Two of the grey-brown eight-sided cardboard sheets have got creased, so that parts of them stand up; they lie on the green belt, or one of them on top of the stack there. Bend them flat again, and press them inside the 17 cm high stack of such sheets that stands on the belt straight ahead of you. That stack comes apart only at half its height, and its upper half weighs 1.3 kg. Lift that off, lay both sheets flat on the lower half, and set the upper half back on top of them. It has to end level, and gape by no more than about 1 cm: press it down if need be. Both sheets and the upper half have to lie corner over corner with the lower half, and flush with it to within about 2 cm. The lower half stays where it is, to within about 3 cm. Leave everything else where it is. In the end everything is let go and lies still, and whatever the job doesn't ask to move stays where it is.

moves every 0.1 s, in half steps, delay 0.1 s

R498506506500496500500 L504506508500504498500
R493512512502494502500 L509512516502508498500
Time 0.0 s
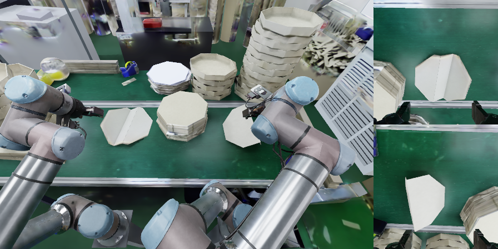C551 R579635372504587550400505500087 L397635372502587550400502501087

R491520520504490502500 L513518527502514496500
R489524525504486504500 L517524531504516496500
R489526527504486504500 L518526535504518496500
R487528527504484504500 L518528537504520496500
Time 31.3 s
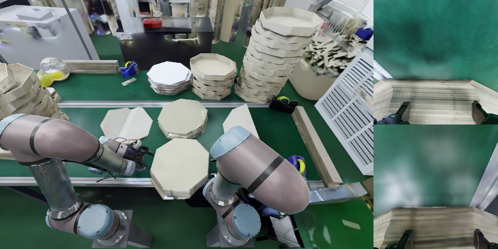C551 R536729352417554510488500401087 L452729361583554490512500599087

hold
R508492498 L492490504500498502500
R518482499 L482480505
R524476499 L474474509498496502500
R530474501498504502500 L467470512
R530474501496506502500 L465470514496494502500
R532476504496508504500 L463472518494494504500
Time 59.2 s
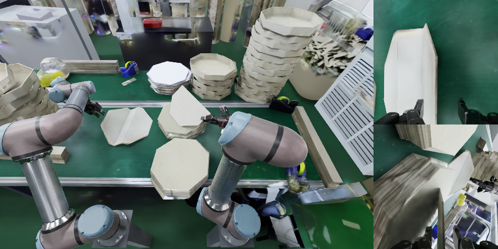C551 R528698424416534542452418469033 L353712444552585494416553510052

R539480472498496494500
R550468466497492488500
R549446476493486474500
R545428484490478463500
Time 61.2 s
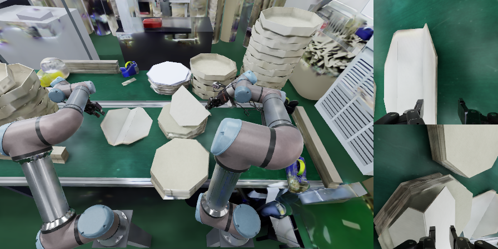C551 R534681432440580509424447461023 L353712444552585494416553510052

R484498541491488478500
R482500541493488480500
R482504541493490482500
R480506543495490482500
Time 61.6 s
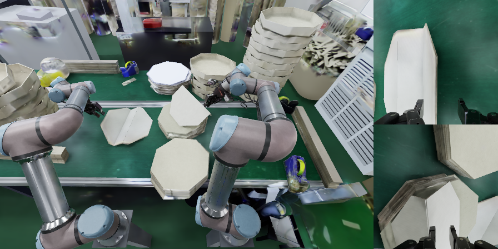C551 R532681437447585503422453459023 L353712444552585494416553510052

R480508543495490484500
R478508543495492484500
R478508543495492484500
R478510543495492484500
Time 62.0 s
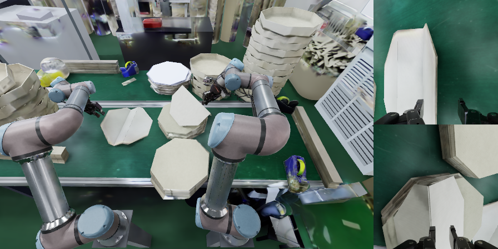C551 R530682442453588499421458456023 L353712444552585494416553510052

R482508537495492488500
R482508537495492488500
R482510537495492488500
R480510539497492488500
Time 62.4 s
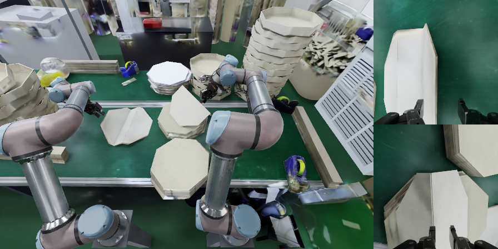C551 R527683447459591496420461455023 L353712444552585494416553510052

R478510541497492486500
R478510541497494486500
R478510539495494488500
R480510537495494488500
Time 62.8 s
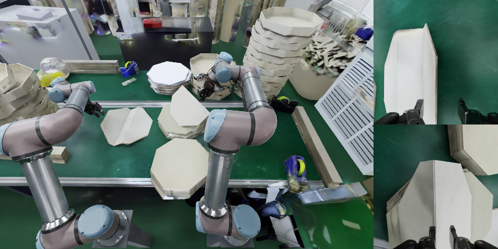C551 R525684452464593493419465453023 L353712444552585494416553510052

R482510535494494490500
R484510533496494490500
R487508527496494492500
R487508525498496492500
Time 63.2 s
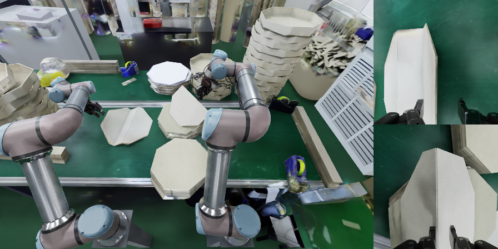C551 R523685456469594490419468451023 L353712444552585494416553510052

R489508521498496492500
R489508521498496492500
R489506519498496494500
R491506518498496494500
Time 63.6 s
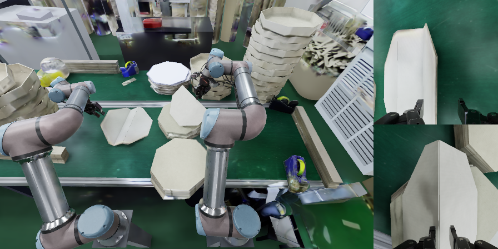C551 R521685459472595489419470450023 L353712444552585494416553510052

R491506518498498494500
R493506516
R493504514498498496500
R493504512
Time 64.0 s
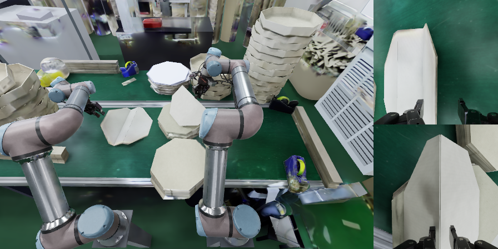C551 R520686461474596488419472449023 L353712444552585494416553510052

R493504512498498496500
R496504510
R496504510
R496504508498498498500
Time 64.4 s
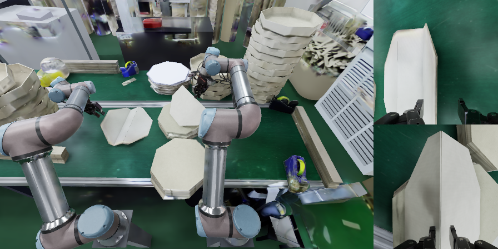C551 R519686462476596487419473449023 L353712444552585494416553510052

R496504508
R496504508
R496504508498498498500
R498504508
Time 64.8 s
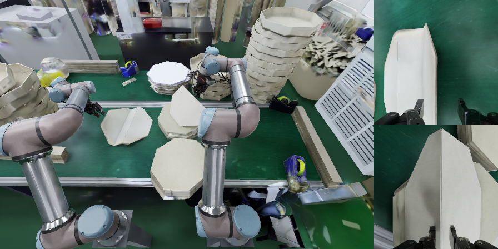C551 R519686463476596487419473448023 L353712444552585494416553510052

R498504508498498496500
R498504508
R496504508
R498504506
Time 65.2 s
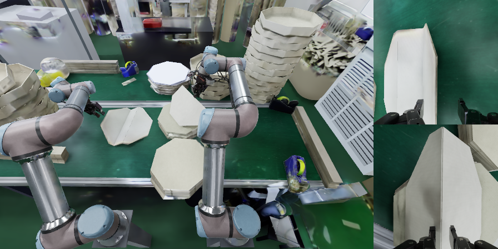C551 R518686464478596486419474448023 L353712444552585494416553510052

R498504506
R498502504
R498502504
hold
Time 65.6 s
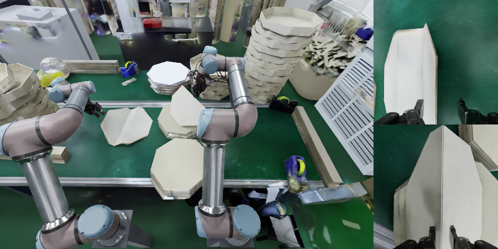C551 R518687465478597486419474448023 L353712444552585494416553510052

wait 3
R500504500
R500506500
R500508498
R500508498
R500510498
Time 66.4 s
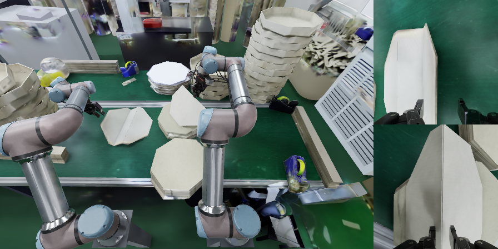C551 R518687465478597486419474448023 L353712444552585494416553510052

R498508498
R498506498
hold
R498502500
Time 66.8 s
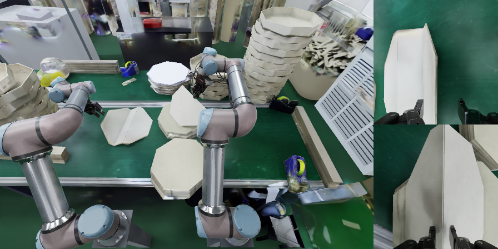C551 R518689465478596485419474448023 L353712444552585494416553510052

R498502500
R498502500
R498504498
R500504498
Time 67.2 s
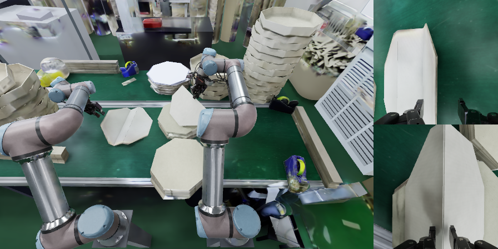C551 R518690465478597485419474448023 L353712444552585494416553510052

R500504498
R500502498
R498502498
R498502498
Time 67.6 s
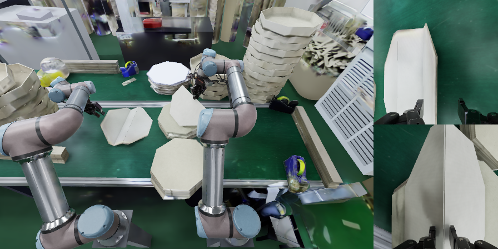C551 R518691465478596485419474448023 L353712444552585494416553510052

R498502498
R498502498
R498502498
R498502498
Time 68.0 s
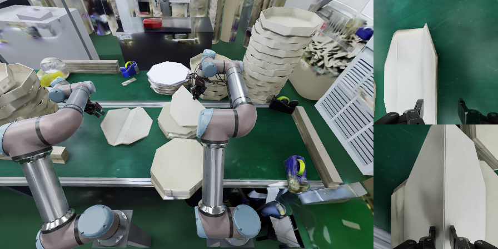C551 R517692464478596485419474448023 L353712444552585494416553510052

R498502500
R498502500
R498502500
R498502498
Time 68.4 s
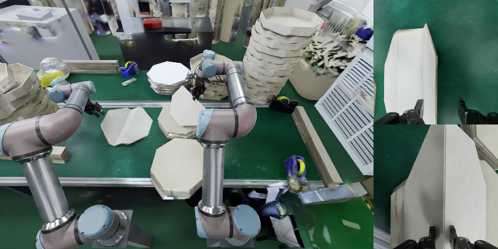C551 R517692464478597485419474448023 L353712444552585494416553510052

R498504498
R498504498
R500500500
R500500500
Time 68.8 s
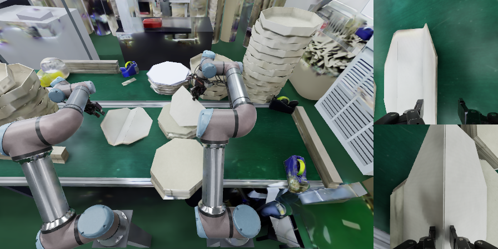C551 R517693464478597486419474448023 L353712444552585494416553510052

R500496500
R500494500
R500492500
R500494500
R500494500
hold
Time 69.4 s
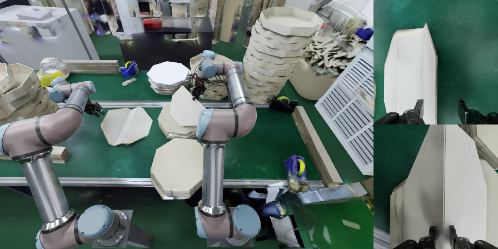C551 R517693464478597486419474448023 L353712444552585494416553510052

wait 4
R496502496
R490504494502500498500
R483506489502500496500
R477508485504500494500
R473512481504500492500
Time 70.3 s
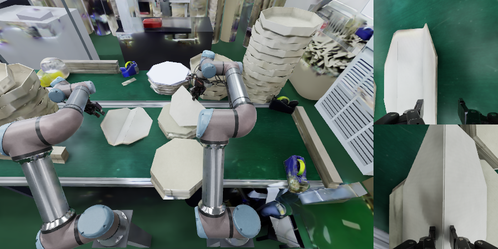C551 R516693464479597486419475448023 L353712444552585494416553510052

R471514481504500490500
R469518478504500490500
R467520478504500490500
R469522478504500492500
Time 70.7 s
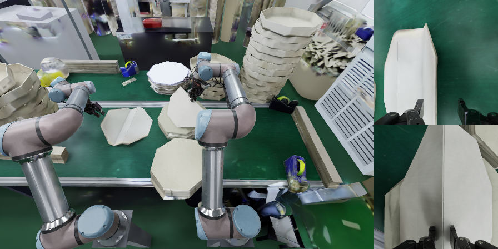C551 R513694462482598488418479447023 L353712444552585494416553510052

R469524478504500492500
R469526478504500492500
R471526479504500492500
R471528481504500492500
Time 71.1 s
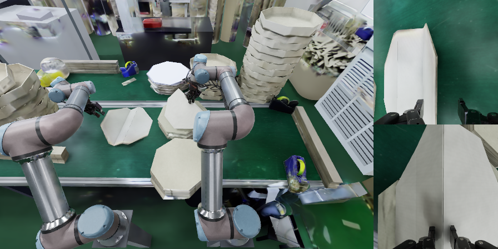C551 R509697460486598490417483447024 L353712444552585494416553510052

R473530481504500492500
R477534483504500492500
R481538485504500492500
R487542489504500490500
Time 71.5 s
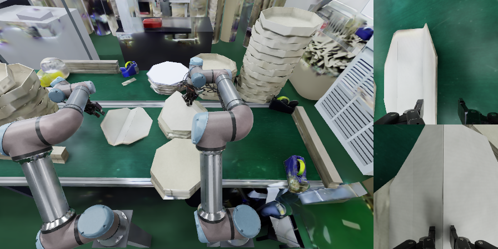C551 R506700458489599492417486447023 L353712444552585494416553510052

R492544494504500490500
R498538496504500492500
R502538498504500492500
R502536498504500494500
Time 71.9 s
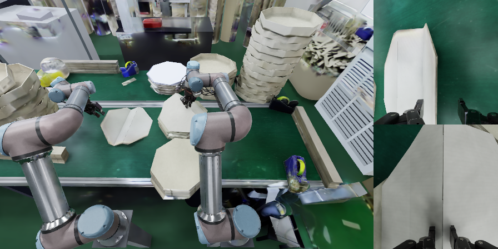C551 R505704457492600495416490446023 L353712444552585494416553510052

R502532498502500494500
R502532498
R504530500502500494500
R504530500
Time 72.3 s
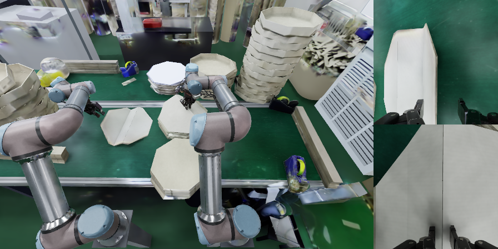C551 R505707457494600496416493446023 L353712444552585494416553510052

R504530500
R504526498
R504524498
R504522498500500496500
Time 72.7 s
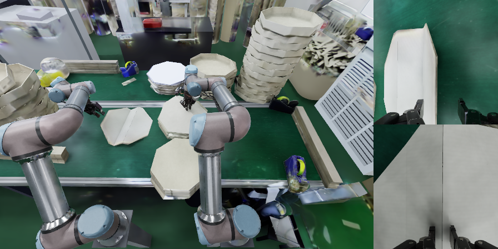C551 R505710457495600497416495446023 L353712444552585494416553510052

R504522498
R504522498
R502522500
R502520498
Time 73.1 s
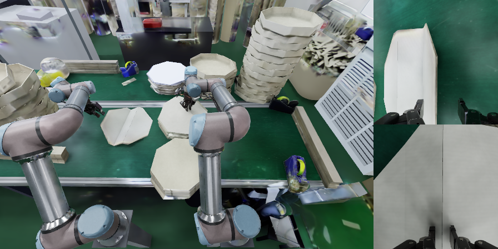C551 R505711457496600498416496446023 L353712444552585494416553510052

R502520498500500498500
R502516498
R502516498
R502514500
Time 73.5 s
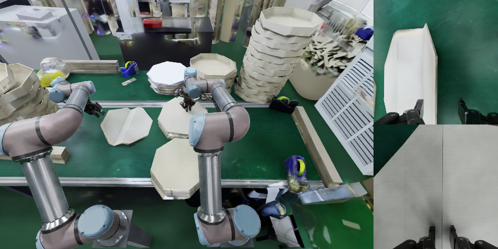C551 R505713457497600498416496446023 L353712444552585494416553510052

R502514500500500498500
R502516500
R502516500
R502516498
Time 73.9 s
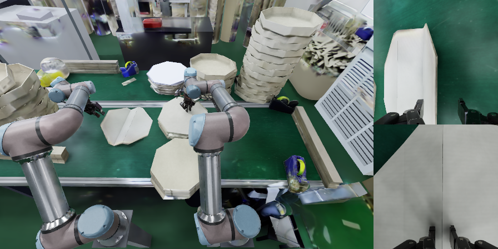C551 R505714457497600498416497446023 L353712444552585494416553510052

R502516498500500496500
R502516498
R502516498
R502514498
